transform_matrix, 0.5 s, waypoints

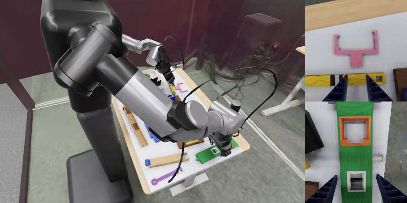R 436 -327 27, 22 1 -98, 6 -100 1, 66. L 454 173 48, 49 -9 -87, -17 -98 0, 31. Camera -19 -605 821, 26 64 -72, 92 -38 0
right matrix: 0.975 0.060 0.216 0.436 0.060 -0.998 0.008 -0.327 0.216 0.005 -0.976 0.027; gripper: 0.066
left matrix: 0.853 -0.175 0.491 0.454 -0.151 -0.985 -0.088 0.173 0.499 0.001 -0.867 0.048; gripper: 0.031

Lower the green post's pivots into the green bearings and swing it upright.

right matrix: 0.972 0.056 0.226 0.439 0.054 -0.998 0.015 -0.326 0.227 -0.002 -0.974 0.019; gripper: 0.067
left matrix: 0.854 -0.175 0.490 0.454 -0.151 -0.985 -0.087 0.173 0.498 0.000 -0.867 0.048
